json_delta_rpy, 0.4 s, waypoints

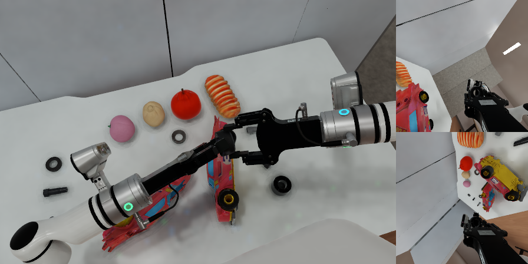R 315 -70 282, 28 90 -34, -75 -1 -66, 45. L 317 -41 279, 23 -96 15, -50 2 87, 45. Camera 122 48 748, 43 -12 -89, -28 -96 0

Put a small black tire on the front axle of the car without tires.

{"right": {"rotation": {"roll": 0.2, "pitch": 0.0, "yaw": 0.2}, "grip": 0.93}, "left": {"position": {"x": 0.0, "y": 0.0, "z": 0.1}, "rotation": {"roll": 0.7, "pitch": 0.3, "yaw": 0.4}, "grip": 0.00}}
